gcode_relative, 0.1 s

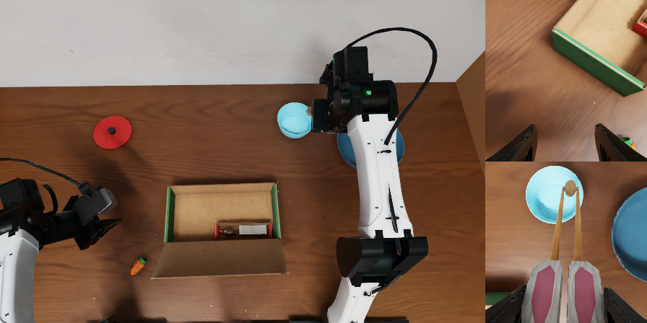R 466 -244 254, 39 -2 -92, -5 -100 0, 49. L 273 261 161, 38 -52 -76, -80 -59 1, 39. Camera 78 -32 896, 41 -2 -91, -2 -100 1

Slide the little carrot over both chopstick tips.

T1 G91 G1 X1.3 Y2.4 Z-1.7 A0.2 B-0.3 C0.8 S46.6
T2 G91 G1 X0.0 Y0.0 Z0.0 A0.0 B0.0 C0.0 S39.6
